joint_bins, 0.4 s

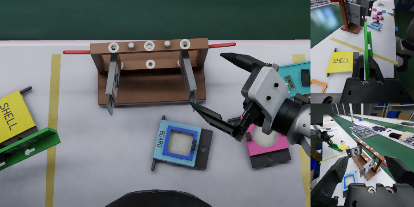R joints -21 -41 -18 -42 51 63 36, 266 -72 192, 51 82 -26, 85 -53 0, 82. L joints 5 90 -35 27 -76 -41 -79, 177 264 74, 30 -82 -49, -92 -38 8, 6. Camera 87 5 847, 22 1 -98, 0 -100 -1

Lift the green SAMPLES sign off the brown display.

128 128 128 128 128 128 128 255 171 133 122 130 135 96 164 0
